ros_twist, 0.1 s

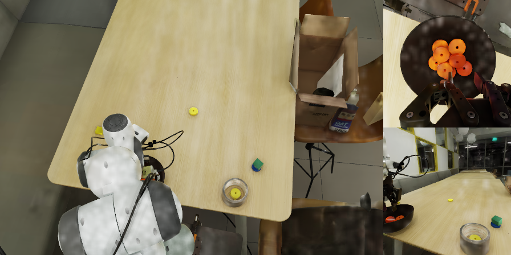R 289 160 77, 1 1 -100, -38 93 0, 45. Camera -206 -173 1297, 51 12 -85, 23 -97 0

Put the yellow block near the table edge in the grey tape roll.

twist: {linear: {x: 0.189, y: 0.222, z: 0.016}, angular: {x: 0.00, y: 0.02, z: -0.36}}
gripper: {position: 0.085}
